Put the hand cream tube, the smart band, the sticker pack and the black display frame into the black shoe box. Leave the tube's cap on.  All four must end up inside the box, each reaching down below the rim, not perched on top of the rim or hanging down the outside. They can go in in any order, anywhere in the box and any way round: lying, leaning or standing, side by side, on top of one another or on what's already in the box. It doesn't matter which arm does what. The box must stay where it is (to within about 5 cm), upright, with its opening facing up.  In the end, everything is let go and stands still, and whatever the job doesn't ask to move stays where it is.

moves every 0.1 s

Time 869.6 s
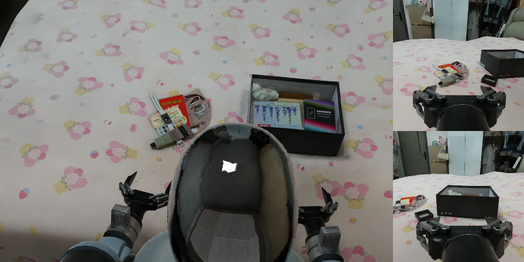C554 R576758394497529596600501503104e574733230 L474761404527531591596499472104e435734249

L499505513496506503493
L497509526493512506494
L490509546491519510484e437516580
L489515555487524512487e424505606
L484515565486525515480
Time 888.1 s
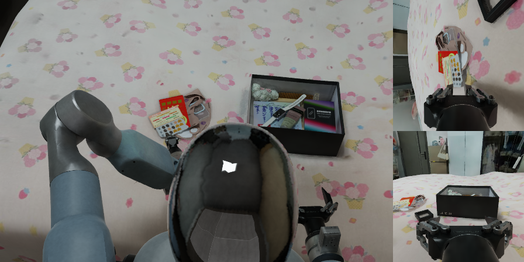C554 R576758394497529596600501503104e574733230 L480784451480553582512585448026e438675383

L499499502
hold
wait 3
L499508506502499500500
L498516512504499500500
L497519511504500501500e523510504
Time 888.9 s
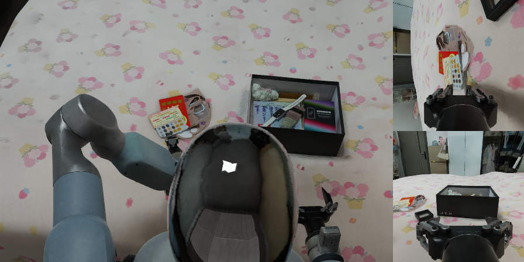C554 R576758394497529596600501503104e574733230 L480787455479550584513586451026e440678384

L496516509e525503505
L497507512
L495502514
L496500514e512495502
L498500514e515493503
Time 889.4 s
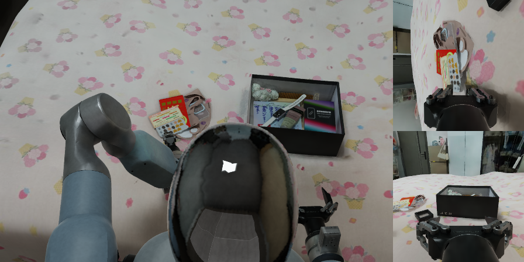C554 R576758394497529596600501503104e574733230 L478791460479549584512587452026e448677385

L499498509501500501494
L498498503501499500494
L501500499500500500487
L501501499500500500487e508496501
L501501499500500500489e510495502
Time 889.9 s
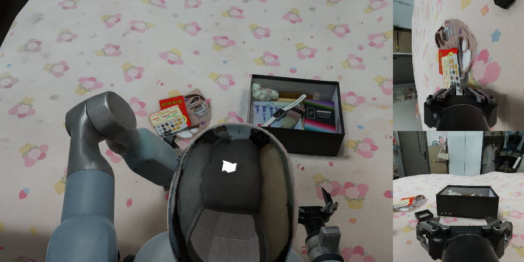C554 R576758394497529596600501503104e574733230 L478791462478548585512587453011e450676386

L501499500500501500492
L499499500500500500494
L499501499500499500495
L500493499499500500495
L500484500499500500495
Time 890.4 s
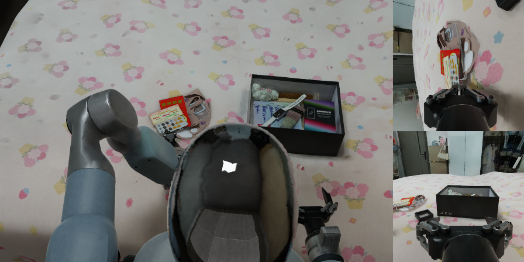C554 R576758394497529596600501503104e574733230 L478788462478548585512588453006e451673386

L499473504500500500504
L499468505500500500504
L499460504
L500454503500500499504e498457497
L501458501500500499504e502458496
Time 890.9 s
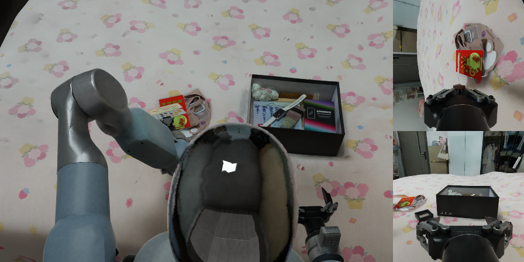C554 R576758394497529596600501503104e574733230 L477770464478549584513587453001e448658385

L502463501
L502481499500501501504
L500493500
hold
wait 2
L512490500499505500500
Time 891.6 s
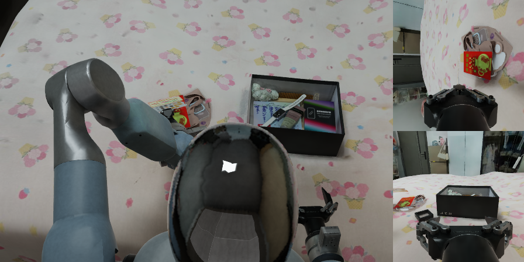C554 R576758394497529596600501503104e574733230 L478763464480549585511587452000e448648383

L525480501498510501500
L541465504497516502500
L551458504496519502500e517450485
L559458505496522502500e519452484
L564463506496524503500
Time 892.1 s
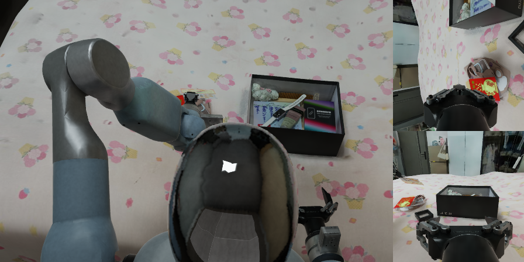C554 R576758394497529596600501503104e574733230 L503747465506556582491583444000e454632379

L566477506495525503500
L571486509495527503500
L570498509494527503500e503511506
L569503511495527503500e497525513
L569510510494525501500
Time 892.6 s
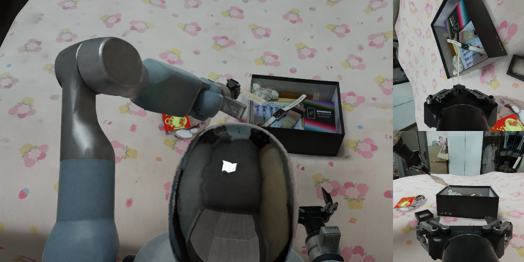C554 R576758394497529596600501503104e574733230 L540746466541567562457574448000e460632379

L571513510494525502500
L569515510495525502500e522549516
L563516513496523502500e519562516
L546518512496516500500
L534519510497512499500
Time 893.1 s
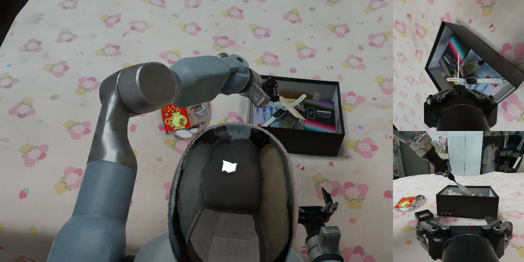C554 R576758394497529596600501503104e574733230 L571756467558574534435567464000e472655385

L518522508499506500500e506551504
L510523508
L506524502
L502526502
L501526500
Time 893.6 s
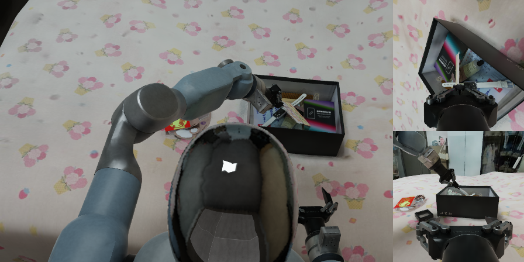C554 R576758394497529596600501503104e574733230 L574767471559574533435568466001e474673385

L500528498
L499520496498500500521
L500511494498500500520
L501502498500500500514
hold
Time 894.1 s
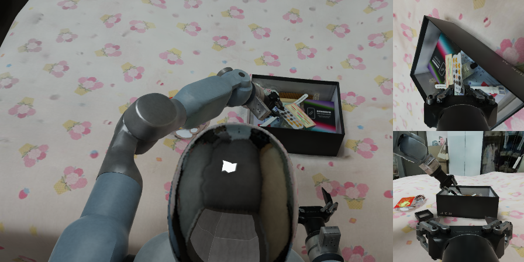C554 R576758394497529596600501503104e574733230 L574774469559574532434567465020e473680385

hold
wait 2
L493497497
L485495492
L487482493
L495471493
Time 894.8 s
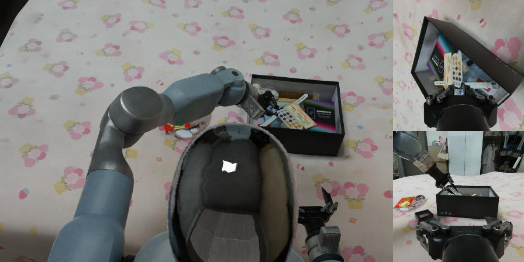C554 R576758394497529596600501503104e574733230 L570769468559574533435567465021e464676386

L490461489493491496510e463486502
L478459484487480492510e446491500
L472463476483476488517
L473468469483477488512
L472486470483476488518
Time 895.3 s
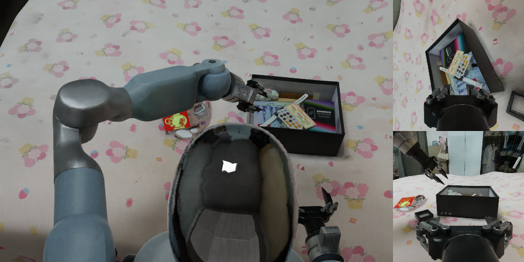C554 R576758394497529596600501503104e574733230 L555751461557573538467562429040e440672384

L473499472483476488512
L472517470482476489518
L471524473482475489512
L470531472482475489518
L469534472483475489513
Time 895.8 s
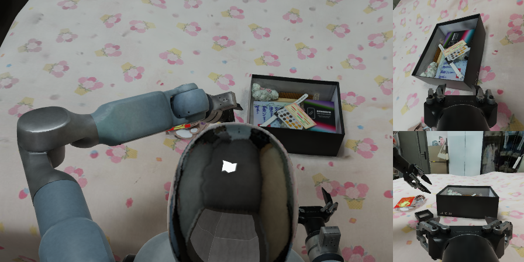C554 R576758394497529596600501503104e574733230 L538760449553574542519537409065e421685375

L469535473483475488518
L469535472482475488512
L471531476484477490515e478520478
L475527478486479491510e482510482
L482520484490486494510
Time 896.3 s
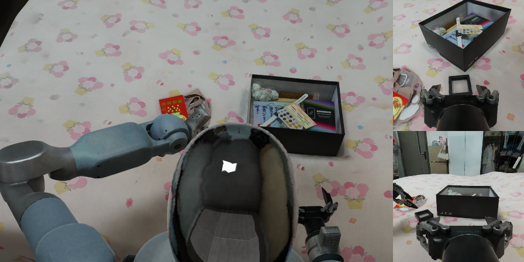C554 R576758394497529596600501503104e574733230 L523775439549576543560506420087e410697364

L487516487492491496506
L495506494496495498500
L499502497e499495502
L501501498e500493503
hold
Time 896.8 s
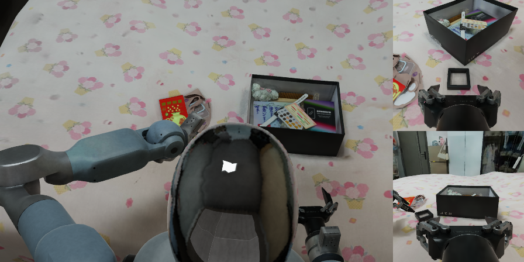C554 R576758394497529596600501503104e574733230 L521778437549577542565500424091e408698362

hold
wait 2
L508512505
L516524511
L518528512500499500500
L513527512e522501514
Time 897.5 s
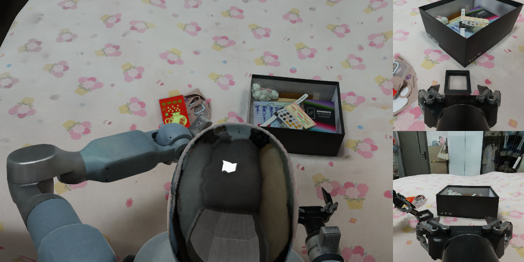C554 R576758394497529596600501503104e574733230 L527786440549576542566500425091e414701365

L510523511e519496514
L507520511
L504511507500500500494
L501504502499500500494
L500500501500500500487e502491506
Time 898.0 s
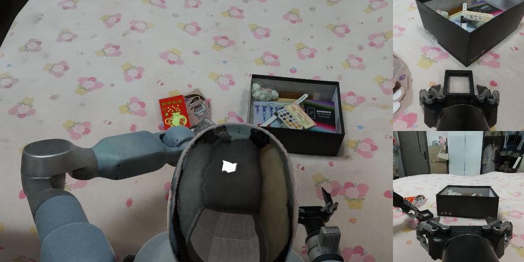C554 R576758394497529596600501503104e574733230 L530792443549576542566499425085e420701369

L501500501500500500487e502489507
L500499501501500501487
L500499501500500500487
L501500499500500500487
L500500500500500500487
